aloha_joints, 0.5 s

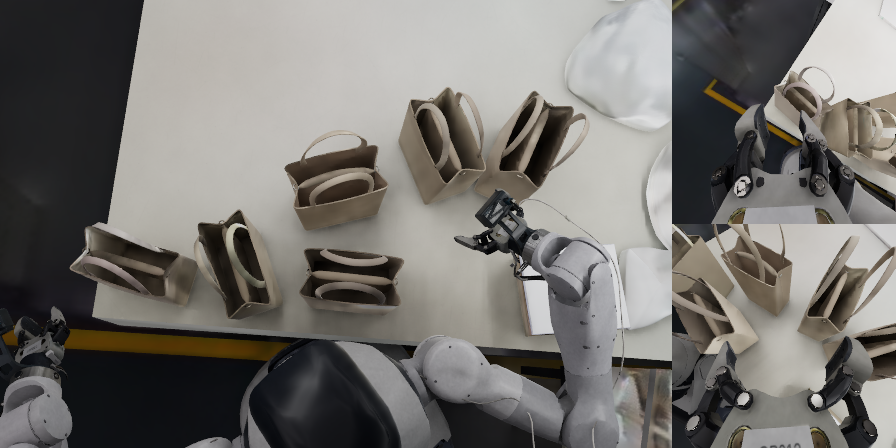R joints 7 49 23 -126 27 -31 66, 252 -438 365, 76 33 -56, 40 -92 -1, 126. L joints 111 -14 -153 -124 0 29 -81, 391 409 465, 80 -3 -60, 6 -99 14, 42. Camera 114 -61 1510, 20 -9 -97, -41 -91 0
[1.946, -0.249, -2.667, -2.162, 0.009, 0.511, -1.412, 0.33, 0.115, 0.860, 0.396, -2.206, 0.469, -0.542, 1.149, 1.00]

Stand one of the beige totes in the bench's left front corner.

[2.007, -0.022, -2.585, -2.064, -0.230, 0.558, -1.331, 0.32, 0.115, 0.860, 0.396, -2.206, 0.469, -0.542, 1.149, 1.00]
